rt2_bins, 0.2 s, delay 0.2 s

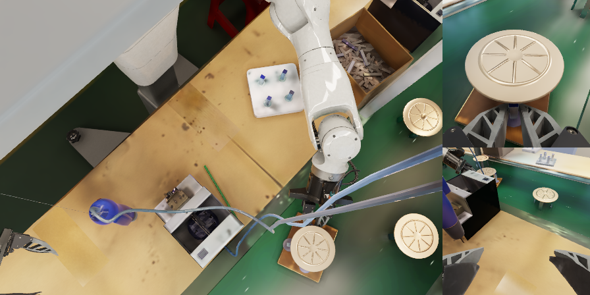R 255 -498 217, 68 43 -60, 52 -85 -2, 79. L 605 -22 39, 44 -60 -67, -80 -59 0, 10. Camera 457 -199 968, -17 17 -97, 72 70 0

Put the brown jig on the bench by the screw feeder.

0 128 128 128 128 128 128 0 119 133 143 128 128 128 255
